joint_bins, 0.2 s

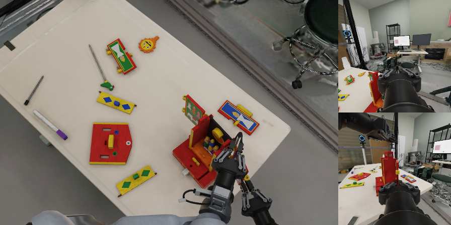R joints -42 70 -13 73 21 4 -37, 506 111 107, 39 90 -21, 92 -40 0, 8. L joints 58 -78 8 -110 -22 19 -74, 529 177 269, 88 45 -18, 45 -89 0, 11. Camera 106 -6 1335, 28 31 -91, 74 -67 0

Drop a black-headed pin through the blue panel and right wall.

128 128 128 128 128 128 128 0 130 129 129 138 130 117 131 0
